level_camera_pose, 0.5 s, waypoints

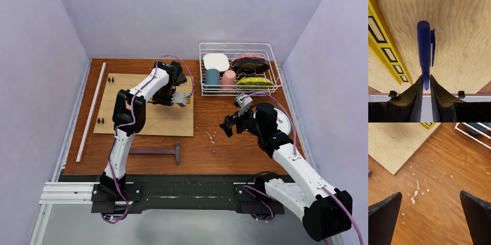R 214 769 454, -57 44 70, 78 0 63, 85. L -112 868 605, -15 99 7, -13 5 -99, 8. Camera 936, 3 87 49, 100 -3 0
R554692364443544570578500563085 L472717401485599507487505401008

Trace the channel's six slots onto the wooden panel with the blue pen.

R553692364443544570578500563086 L468727400477597501484497401000
